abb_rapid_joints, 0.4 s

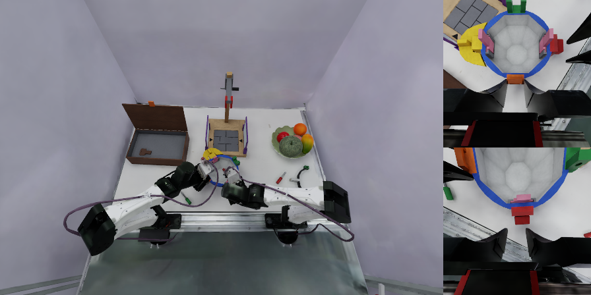R joints 77 74 45 -34 27 41, 118 -53 90, 53 27 -80, 48 -88 2, 47. L joints -46 56 25 -5 8 9, 189 87 99, 45 -68 -58, -84 -54 -2, 40. Camera -132 25 973, 50 -2 -87, -1 -100 2
T_ROB_R: MoveAbsJ [76.8,74.4,44.8,-33.8,27.3,41.2], vmax, fine, tool0;
T_ROB_R: g_MoveTo 47.5;
T_ROB_L: MoveAbsJ [-46.0,55.9,24.7,-4.7,8.4,8.8], vmax, fine, tool0;
T_ROB_L: g_MoveTo 40.2;

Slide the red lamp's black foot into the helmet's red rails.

T_ROB_R: MoveAbsJ [77.3,73.8,46.2,-36.8,28.4,42.0], vmax, fine, tool0;
T_ROB_R: g_MoveTo 47.9;
T_ROB_L: MoveAbsJ [-46.7,55.7,24.5,-5.4,10.3,8.5], vmax, fine, tool0;
T_ROB_L: g_MoveTo 0.0;
